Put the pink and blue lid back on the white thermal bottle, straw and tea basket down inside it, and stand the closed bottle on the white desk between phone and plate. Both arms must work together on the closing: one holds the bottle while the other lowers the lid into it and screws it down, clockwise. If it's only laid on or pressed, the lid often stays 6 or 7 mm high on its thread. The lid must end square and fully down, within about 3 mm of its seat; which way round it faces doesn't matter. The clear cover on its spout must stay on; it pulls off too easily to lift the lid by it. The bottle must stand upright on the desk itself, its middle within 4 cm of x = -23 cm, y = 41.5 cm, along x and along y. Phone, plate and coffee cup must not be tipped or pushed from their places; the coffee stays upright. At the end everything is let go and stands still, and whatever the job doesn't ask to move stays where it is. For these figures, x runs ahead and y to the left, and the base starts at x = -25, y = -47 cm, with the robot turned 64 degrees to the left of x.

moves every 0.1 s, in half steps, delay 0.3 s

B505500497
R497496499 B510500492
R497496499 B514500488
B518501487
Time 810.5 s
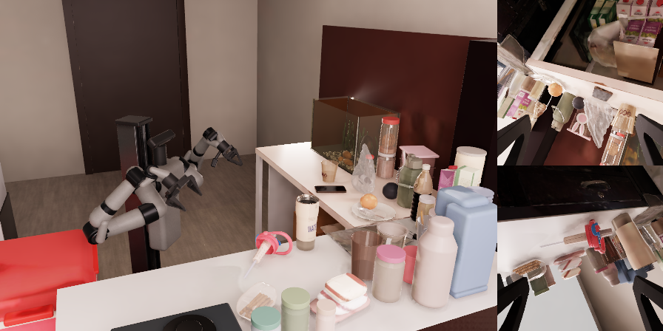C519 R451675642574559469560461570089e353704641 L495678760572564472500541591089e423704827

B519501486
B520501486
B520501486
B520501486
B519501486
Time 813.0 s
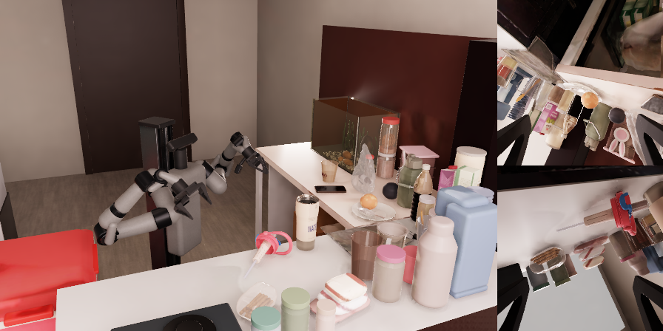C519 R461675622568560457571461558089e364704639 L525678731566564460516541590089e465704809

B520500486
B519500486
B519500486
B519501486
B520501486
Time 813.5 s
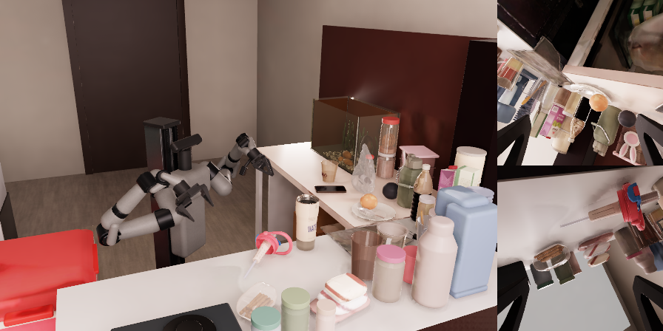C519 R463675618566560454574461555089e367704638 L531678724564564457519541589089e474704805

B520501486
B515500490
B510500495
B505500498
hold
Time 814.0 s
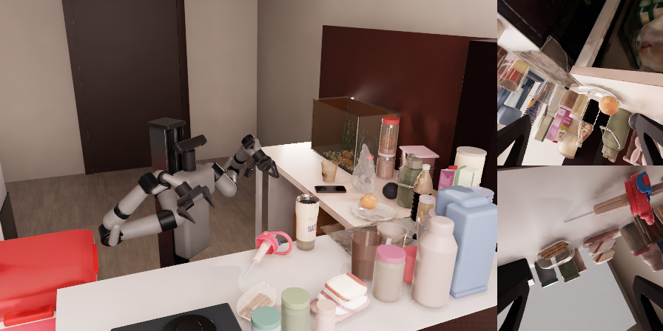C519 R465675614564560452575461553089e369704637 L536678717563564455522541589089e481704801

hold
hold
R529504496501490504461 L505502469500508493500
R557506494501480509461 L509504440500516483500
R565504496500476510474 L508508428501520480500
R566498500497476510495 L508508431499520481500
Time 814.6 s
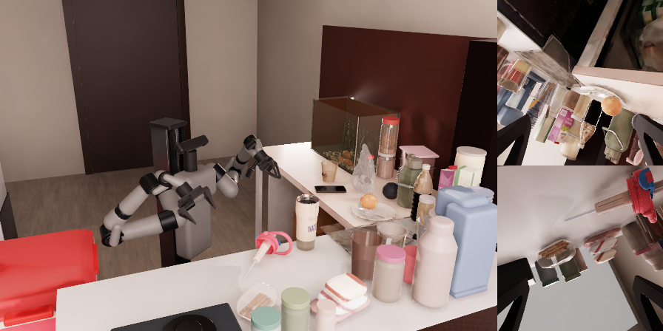C519 R466675613564560453576461553076e371702634 L538677715563562453524541588089e485703799

R569498498500476510500 L511504429499518481500
R566500500500476510500 L508506431500518483500
R563500500500476510500 L508506431501520480500
R569500498500474510500 L510506427499520478500
R567500497500476510500 L507512429500518483500
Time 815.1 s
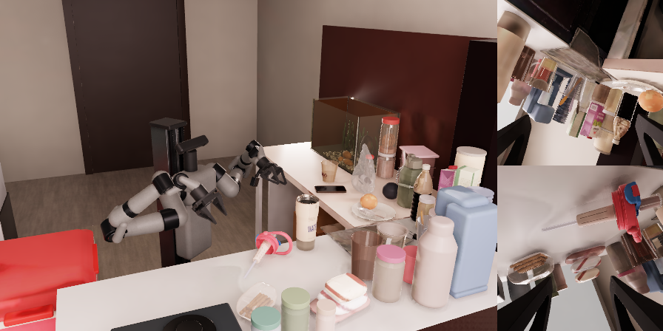C519 R482677611565568466568467566049e378690623 L541679698564551443545536582089e491698798

R564500501500476510500 L505516431501518484500
R569502500500474510500 L507514427502520482500
R566504500500476510500 L507512429501520484500
R564502501500476510500 L505510431500520483500
R566500500500474510500 L507508427501520480500
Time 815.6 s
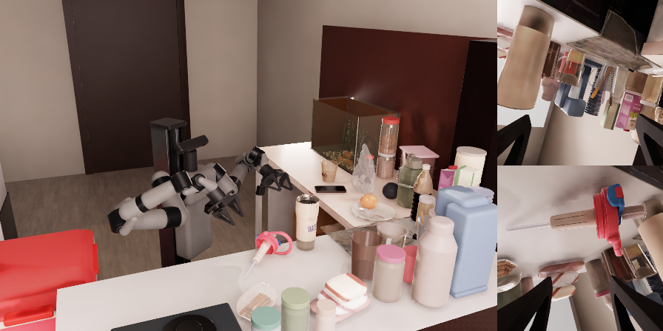C519 R498678609564574480557472578049e390676615 L544680681562539432563527573089e500689795

R563504500500476510500 L505510431500518483500
R564506501500476510500 L508506431500518483500
R564506501501476512500 L510506431500520483500
R560506499501478512500 L508508435498518484500
R538506505500484507500 L506504459499510491500
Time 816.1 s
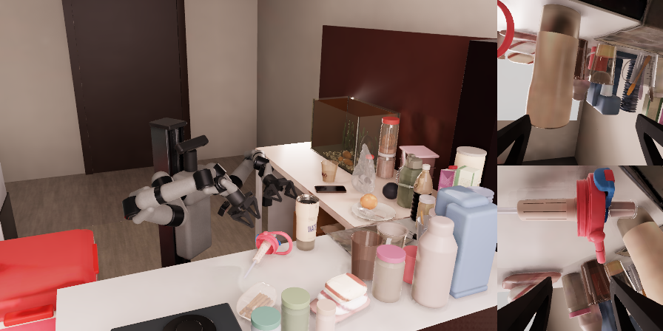C519 R513679608561579493543475587049e405662612 L546682663556530423577515562089e510680789

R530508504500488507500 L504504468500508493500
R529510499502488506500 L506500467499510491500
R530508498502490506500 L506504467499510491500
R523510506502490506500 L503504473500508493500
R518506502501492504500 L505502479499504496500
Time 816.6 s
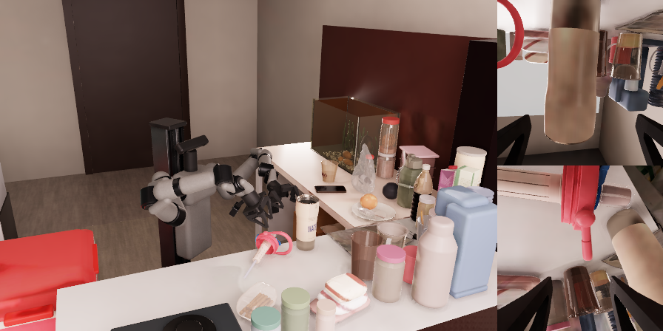C519 R524679607556583500533478592049e420654612 L548683652550524417585507553089e516675782

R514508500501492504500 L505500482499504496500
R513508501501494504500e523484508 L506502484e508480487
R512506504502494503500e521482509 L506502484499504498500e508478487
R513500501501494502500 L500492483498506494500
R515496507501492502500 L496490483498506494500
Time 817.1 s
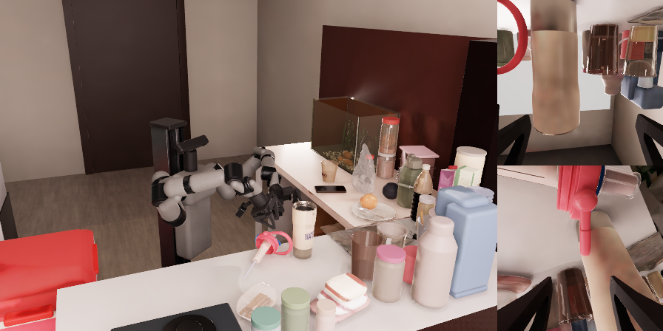C519 R528680607553585504528478593049e428652614 L549684647547523415587503549089e519672777

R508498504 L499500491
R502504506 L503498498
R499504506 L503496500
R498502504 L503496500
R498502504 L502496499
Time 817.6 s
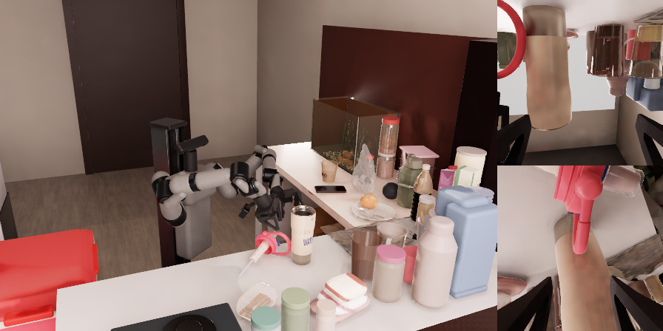C519 R530680606552585505526479594049e432651615 L548684644545521413589501546089e521670775

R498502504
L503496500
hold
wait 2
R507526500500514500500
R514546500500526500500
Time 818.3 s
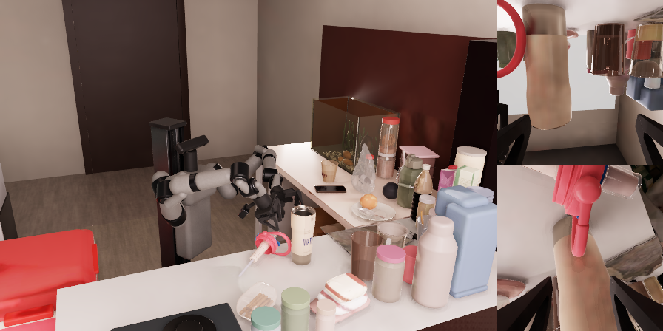C519 R530680607551586506525478594049e432651615 L549684644545521413589501546089e521670775

R508546497500524503500
R509530491500512500500
R515524494
R515528494
R513520501
R513512501
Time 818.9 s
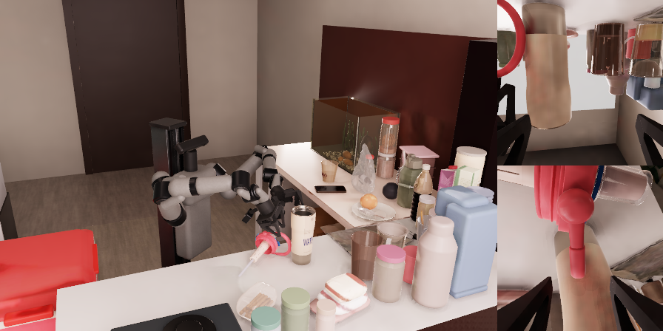C519 R533689607552586499537478590049e430652614 L549684644545521413589501546089e521670775

R512510499
R510512498
R512512499
R509506499
R509506499e502490503
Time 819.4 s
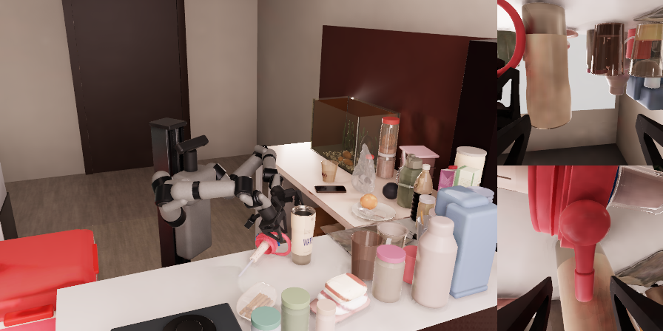C519 R535694607551586500537478590049e431654614 L549684644545521413589501546089e521670775

R510504498e502488503
R507502495497502500460
R503500500497502500460
R502500499497502500464
R500498497499502498484
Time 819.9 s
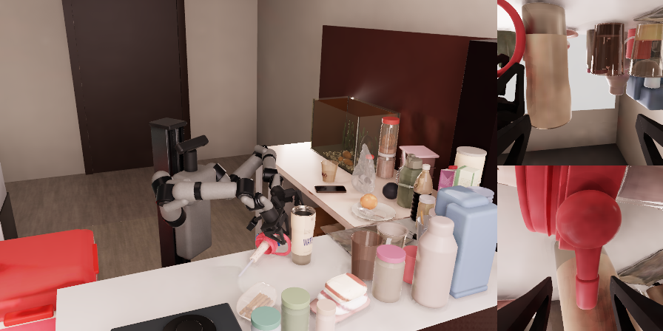C519 R537695607552585500537477590036e432653614 L549684644545521413589501546089e521670775

R500500497500502500487
R500500497498502501487
R500500497498502501487
hold
hold
hold
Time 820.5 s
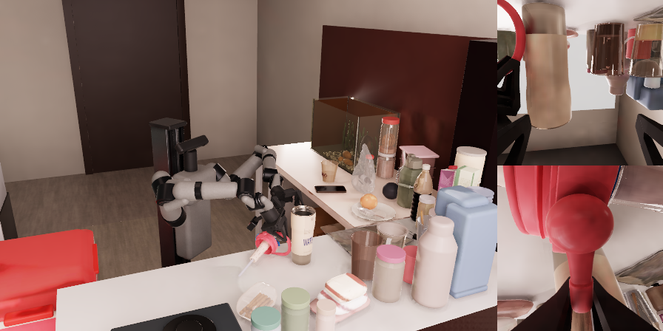C519 R537695607552585499538478590014e432653614 L549684644545521413589501546089e521670775

hold
R489472498503500498490
R476444497508500494490
R469424497510498493490
R479448495505500494490
R483448493505500494490
R478442496511500495490
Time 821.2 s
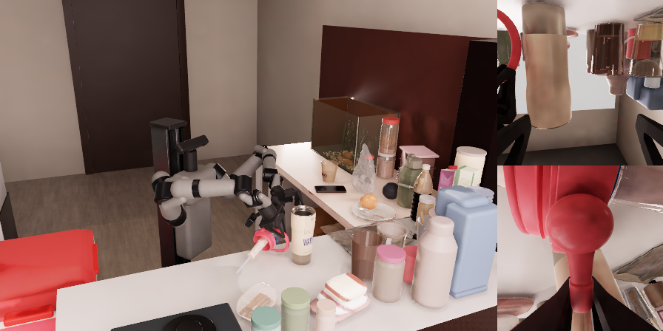C519 R534688608553585503537474589014e430651614 L549684644545521413589501546089e521670775

R475422496511500492490
R483442497507500493490
R487446499510500493490 L495504472500504500500
R487440499516500491490 L488506445500508500500
R487420499518500487490 L479510429502512499500
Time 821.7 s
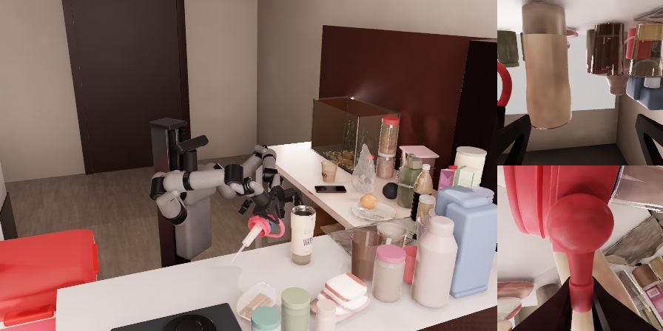C519 R530674607558581509535466587014e426647615 L549684644545521413589501546089e521668773

R495442506510498490490 L481512455502510499500e513466456
R499442508512496489490 L485512454503508500500e511464453
R499436508521496488490 L486506442500508500500
R499422508524498485490 L474506425502512499500
R500416514523498484490 L494512429503508500500
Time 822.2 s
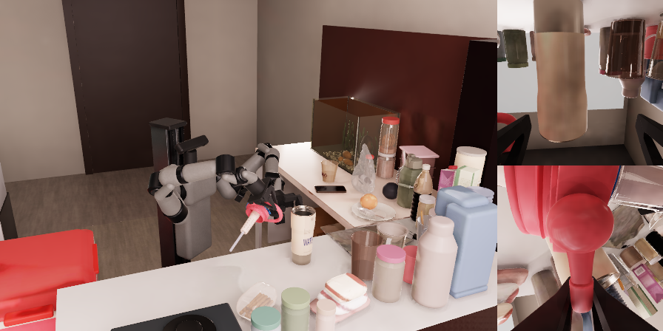C519 R527661607563576517533454582014e426643617 L548685633540520411591501542089e525662763

R502416516523496484490 L505514428
R501418512521496485490 L512516430e502472420
R501420512521498485490 L512522440e498476428
R502418516521498485490 L510518444
R502418516521496485490 L509504447
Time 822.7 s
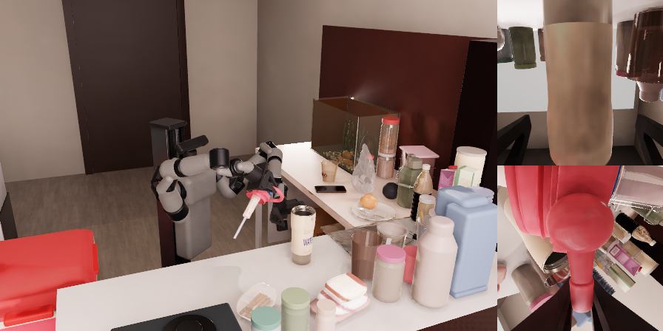C519 R527643607571563532527434570014e430638620 L548685615536519409593501537089e527657747

R502418516521496485490 L509510457
R504422519520496486490 L507516468
R504428519517494486490 L506518477
R500440514512494489490e500500486 L501510484
R498460504509498496490e503514483 L499496488
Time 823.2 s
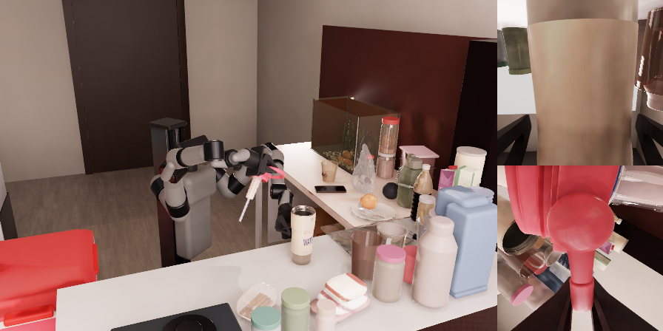C519 R528625608578547541520419555014e436632625 L552687604536519409593500536089e527654734

R499470498514498495490 L500496490
R499472496511500495490 L499500491
R501476502507498495490 L498502494
R503480505505498497490e501520484 L498502497
R502484503505498497490e499524481 L499500496
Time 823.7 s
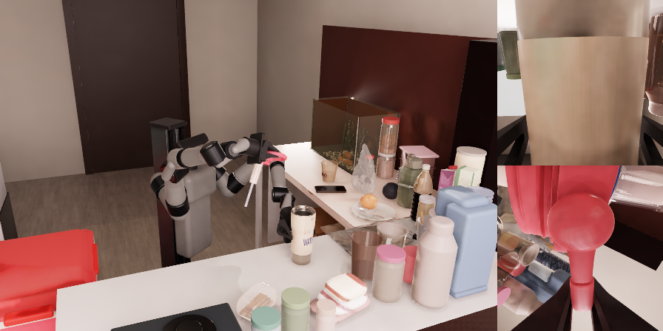C519 R528613610580536547512412546014e437632624 L553688601536520409593499536089e527654730

R499482498508498494490 L499502496
R496482488507502495490
R499480496507502495490 L499502498
R500484497e502520486 L500502497
R498486501e504520488 L499502498500500503460
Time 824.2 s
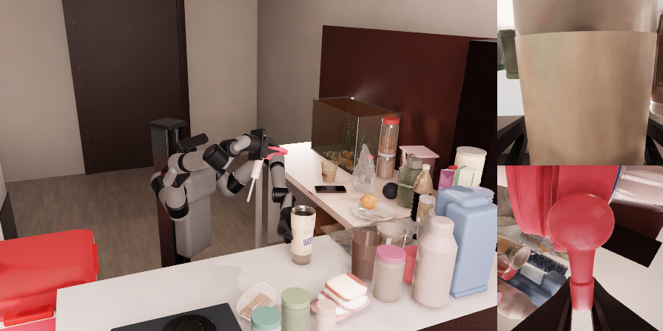C519 R529609612580532550510410542014e438636622 L553688600535520409593499536089e527654729

R497492495 L497504500501502502460
R496498488 L498504501501500502460
R498496494 L498504501501500502460
R499496496 L500504500501500502460
R498494497
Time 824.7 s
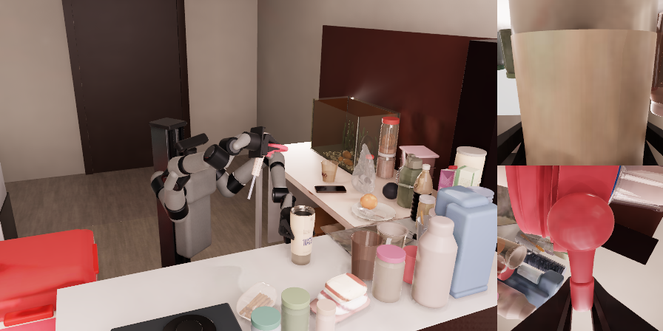C519 R529608612581531550510410541014e438638621 L553687600535520408593500536078e527654729

R499494498
R500494500
R500494500
R500496503
R501498502
hold
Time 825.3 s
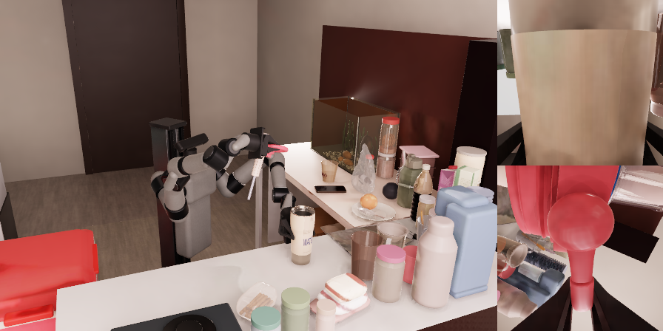C519 R529607612581531550509409541014e438638620 L553687600535520408593500536078e527654729

R501496502
hold
hold
hold
R508484504508500494490 L494474512500504500490
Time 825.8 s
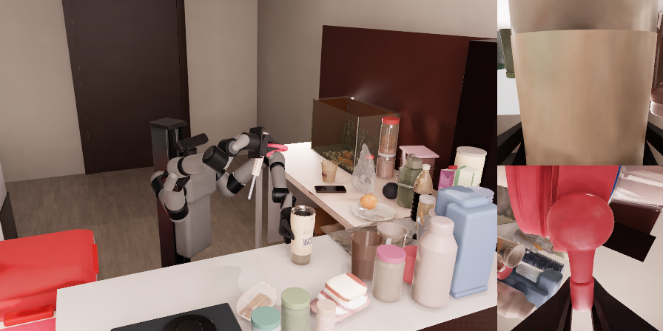C519 R529607612581530550508409540014e438639620 L553687599535520408593500536078e527654730

R517468507516498491490 L488446521500508500490
R525460514521498488490e520518498 L471450542500518500490
R531472513517500490490e517520496 L464454557495526496490
R521484509513498491490 L476456542494520495490
R526488502514502492490 L482456544494516495490
R533482509519502489490 L472456554494522495490
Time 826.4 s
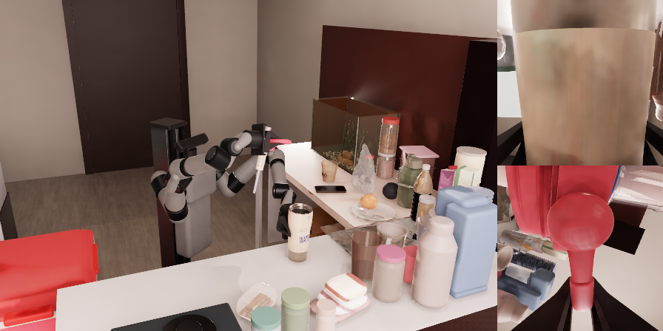C519 R533601615582519554502405531014e440641620 L547687606523524406597502525079e527653736

R524484513513498491490 L476458542492518496490
R523488508511498492490 L482460540494516495490
R530494511514498492490 L476460542494518495490e491486543
R532494511514500492490 L477460543494518495490e491486543
R517494510508500494490 L486458522493512493490
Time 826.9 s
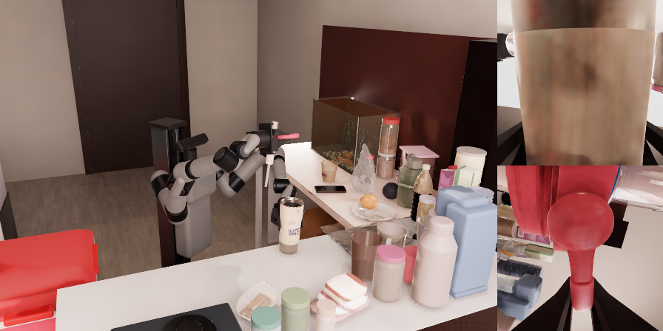C519 R539599616583507555495402520014e442643620 L542686617509523403599503510079e527654748

R513492508507500495490 L488456518493510493490
R516492508509498496490 L487460519493510493490
R516490506509498496490 L489462522493510493490
R515492507507498495490 L487468519494508495490
R512492506505500497490 L490468514497506495490
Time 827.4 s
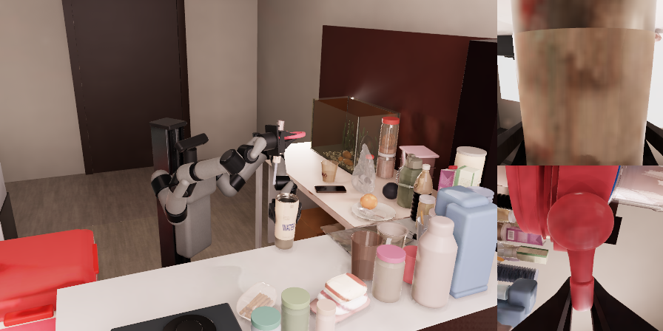C519 R544599617584500554492401513014e444645620 L538685624499523403600504499079e526654754

R510490503507500495490 L492466513495506493490
R508492504507500495490 L491466511494508495490
R508492504507500495490 L490468514494508495490
R508494504 L493470510495506493490
R503490500 L495470506495502493490
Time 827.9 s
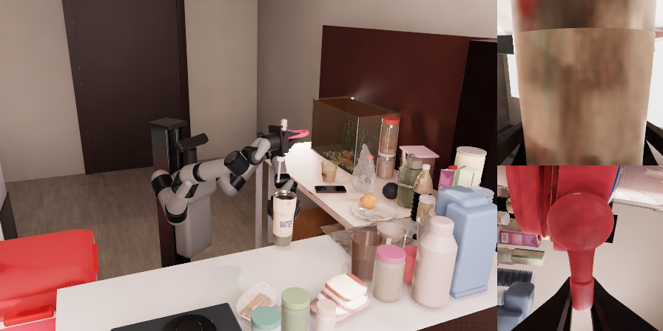C519 R547598618584496554490401509014e446645621 L536684628493523403600504494079e526655757

R501492502 L497468502495500493490
R500492500 L497468500494500495490
R500494500 L500468500494500495490
R500494500 L500468500494500495490
R500492500 L500468500494500495490
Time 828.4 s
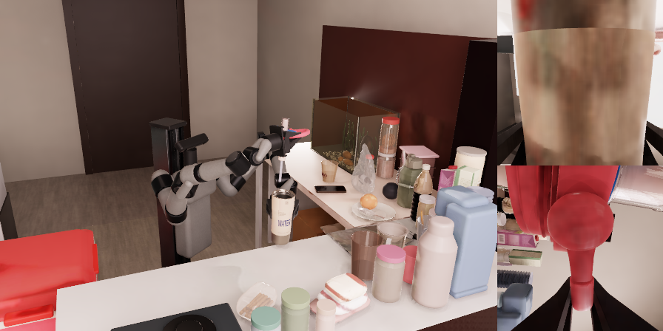C519 R548599619584495554489401508014e446646621 L535685630491523403600504491079e526656759

R501496502 L498472497495502493490
L499480498
L499490498
R500494500 L499494498
R500494500 L497494500
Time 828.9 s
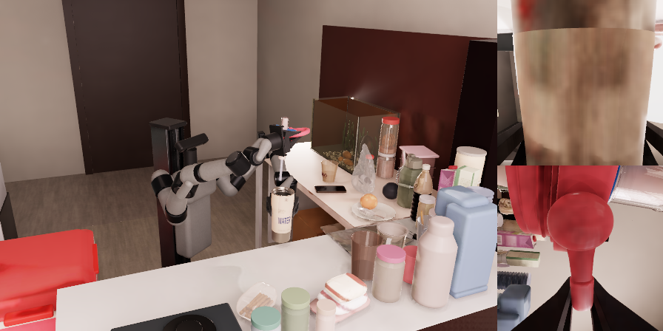C519 R548598619584495554489401508014e446646621 L535682630491522403600502491079e525655759

L497496500
L500496500
L500496500
hold
hold
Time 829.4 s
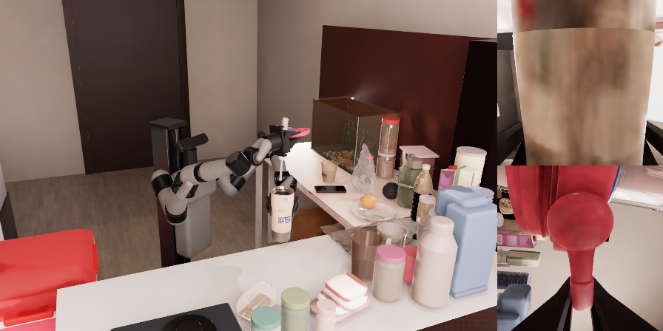C519 R548598619584494554488401507014e446646620 L535681630491521403600501491079e525655759

hold
R497528500498500497490 L500490500
R497558500497500492490 L500484500
R494572492497502490490 L500480500
R493548480500504493490 L503484500
R492542486 L506484501
R494548495 L508482501
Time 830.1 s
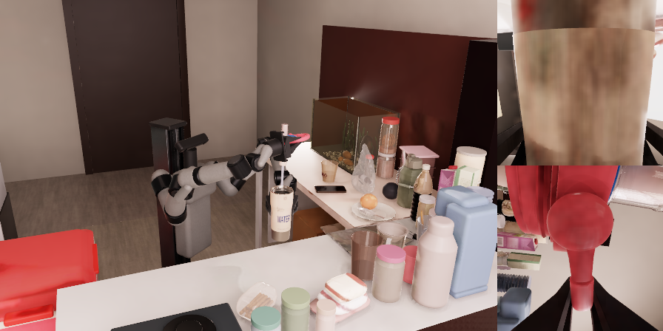C519 R549608620583493555485402510014e442648618 L534680629490521403599500490079e525654759

R495562496 L508476501
R499554488e475508488 L508478501
R496538491e477498492 L508482501
R493522497 L508484501
R494518502 L508484501
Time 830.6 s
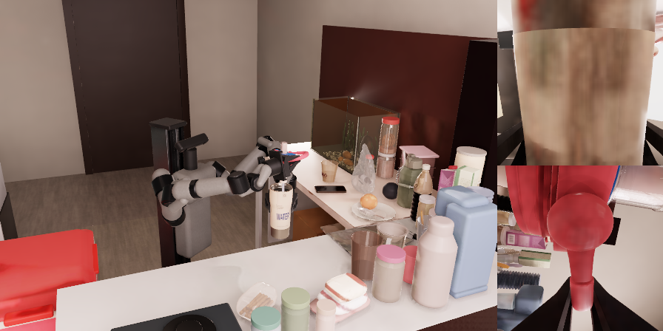C519 R548623619583492555484402509014e436654614 L533677629490521403599500489078e525653759

R497518500 L508484501e501506504
R497518495 L510486503e502508506
R497514495 L511490502
R496506498 L512496504
R497504500 L511494502
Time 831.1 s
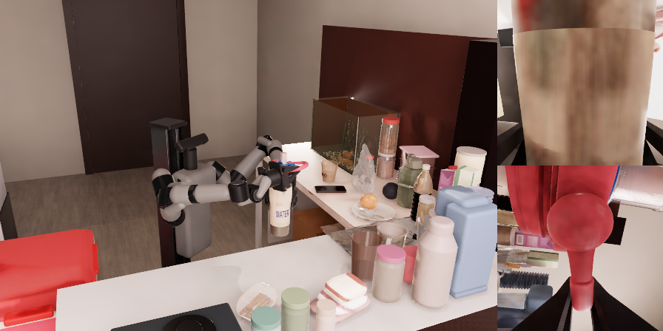C519 R548631619584492554484402510014e433656613 L533674629489521403599500489079e524653759

R497504500 L511494502
R498508497 L511492502
R498506497e492492499 L508492501
R497498500e493490500 L508492501
R497490500 L506492501
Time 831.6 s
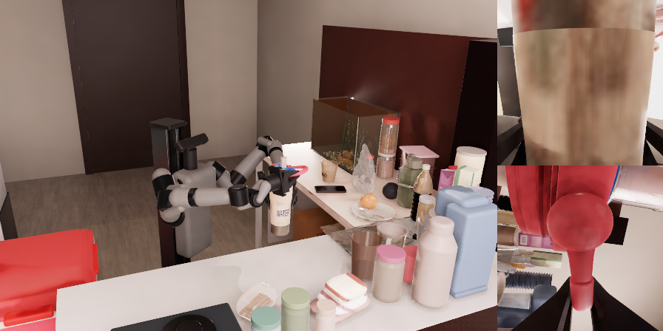C519 R548634618584492554484402510014e433658612 L533674629490521403599500489079e525653759

R496486498 L506494501
R497486500 L503496500
R497488502 L500496500
R498490501
R497492500
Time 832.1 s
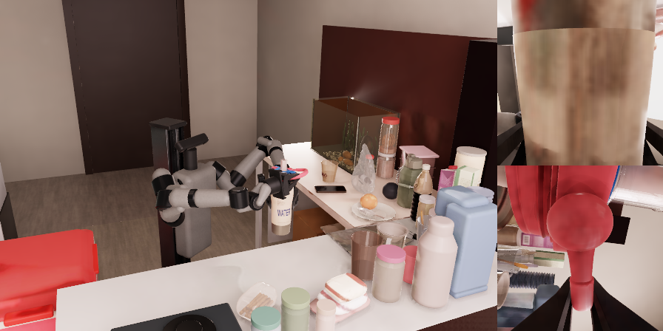C519 R548636618584492554484402510014e432658612 L534674629490521403600501490079e525653760

R499496498
R500496500
hold
hold
hold
R500496500
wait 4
R498506504
R495516506
R495522503
R498524494
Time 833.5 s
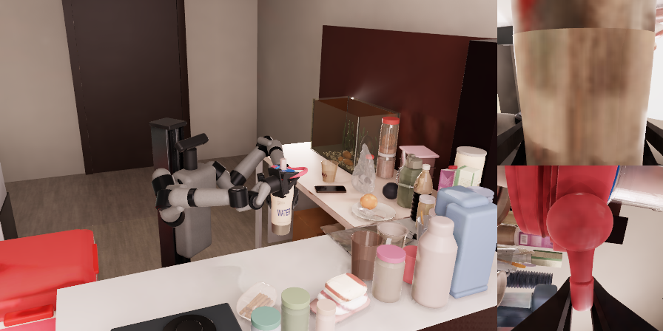C519 R547635619584491554483402510014e432658612 L534674629490521403600501490078e524653760

R500522493
R498518497
R498512497
R500514497
R500518497
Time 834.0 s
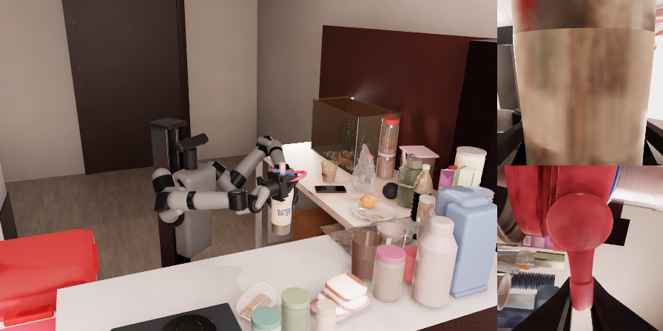C519 R547639620583491554482402510014e430660611 L534674629490522403600501490078e524653760

R500522497 L500496500
R500524497 L500496500
R500518497
R499510498
R499508498
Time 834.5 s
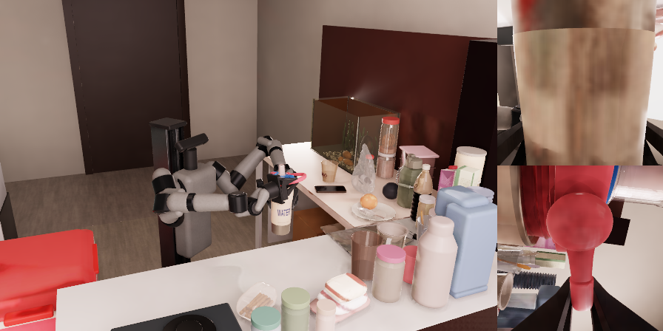C519 R547642619584491554483402510014e430661611 L534674629490522403600501490078e524653760

R499508498
R499508498
R499506498
R500508500 L503496500
R502506499 L503496500
R502506499 L503496500
R502504499 L503496500
L503496500
L503494500
L503494500
L502494499
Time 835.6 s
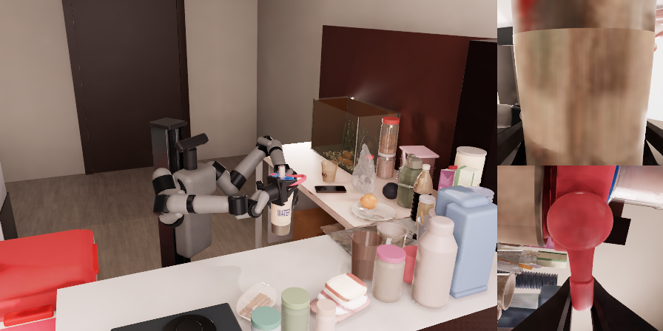C519 R547643619584490554482402510014e427662610 L534674630490522403599501490078e524653760

R499508498501500504490 L500496500
R499518498501500509490 L500498500
R492516496501512509490 L502498499500488500490
R483510490501526504490 L502498499500478500490
R476498487498534501490 L500490500498472501490
R475494488500534500490e427498497 L500486500499474498490
R475498488500534500490e435494502 L501490502499474498490
R474494491498532501490 L501490502499472498490
R477490495498530501490 L500486500499474498490
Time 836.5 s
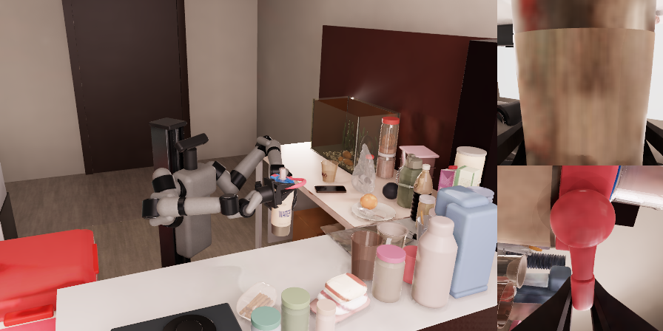C519 R543645616593492535488401511014e417665609 L535675630507522403600501507078e524654762

R479492495498526501490 L499484498496480498490e500508503
R483494497498522501490 L500486500496484498490e501512502
R486498498498520501490e476488505 L500494500500484500490
R488500496501520502490e479484505 L503498500501482502490
R486494500500520500490 L500490500499484498490
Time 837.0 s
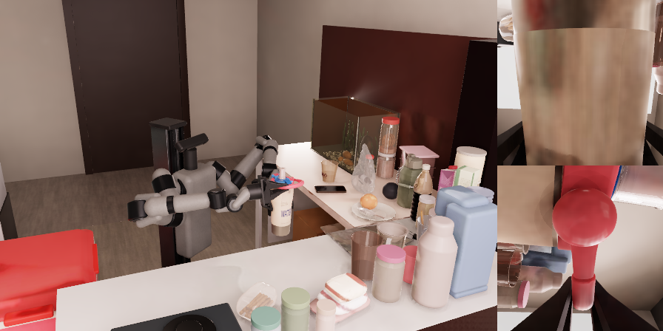C519 R538644615599492512490401514014e405666610 L535674630526521406596501527078e523654763

R487490499500514500490 L497486500498490497490
R494494499500508500490 L496488498e502506499
R497494500 L496490498e502508499
L499492498
R500496500 L499492498
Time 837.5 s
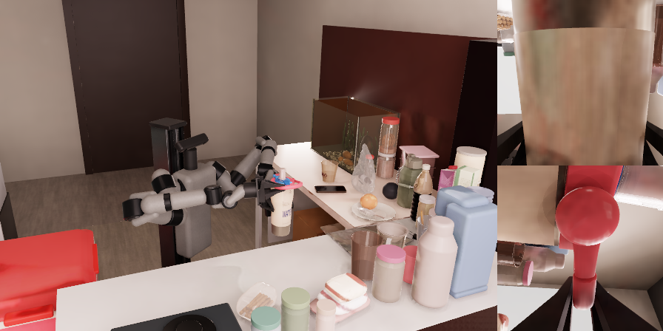C519 R536645615600492499493402516014e402666611 L536675630537523410593501538078e523654763

L499492498
L499492498
L499492498
L499494498
L499494498
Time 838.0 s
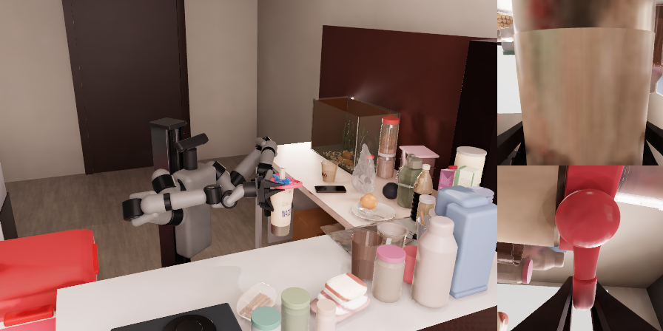C519 R536645615600492498493402516014e402666611 L536675630537523410593501538078e523655763

L500496500
L498496501
L498496501
L498496501
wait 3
R500496500500500500526
R500496500500500500526
R500496500500500500522
R499494496500500500505
R499494496
R499496498
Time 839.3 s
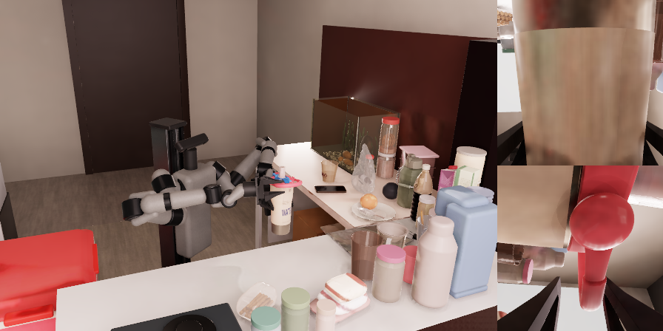C519 R536645615600493498493401516038e401666611 L536674630537521410593501538078e523655763

hold
R486492473
R470490448
R474488450
R472486464500500497500 L517498525500492500490
R470490475499494498500 L535498549500486500490
R461490462500494500500 L551496565500482500490
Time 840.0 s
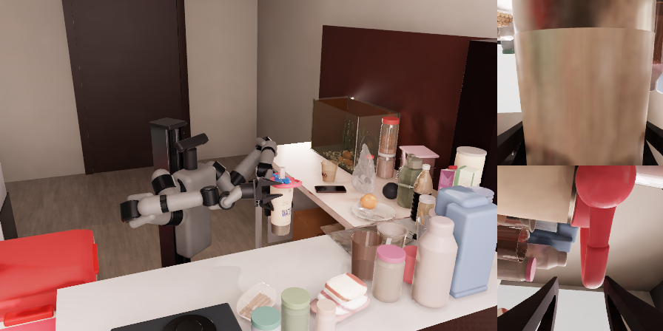C519 R532644608600493498493401515039e398668611 L536674630537522410593501538078e523656764

R474488467 L534492542498488501490
R472490481499494498500 L530494542497488500490e490532534
R462490488499488498500 L535500553500486500490e486540542
R449488477502488499500 L549502566500482500490
R465490478 L533498543500488500490
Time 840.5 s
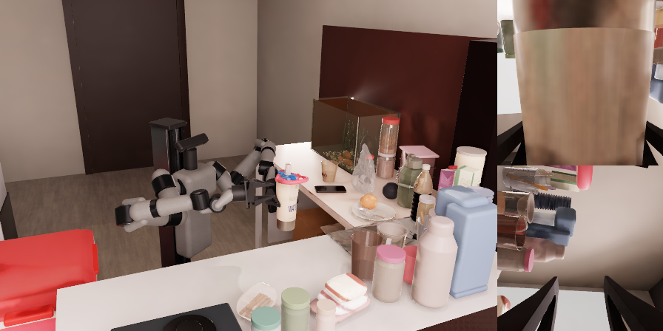C519 R526644605600494506493401515039e394672612 L543674640545521413589501547078e521661772

R468490486500492500500 L527496542500490500490
R460490489500486500500 L534500552502488499490
R450486481500486497500 L547496567500482500490
R467486482500494497500 L534496545498488501490
R469488488500492500500 L527500542500488500490
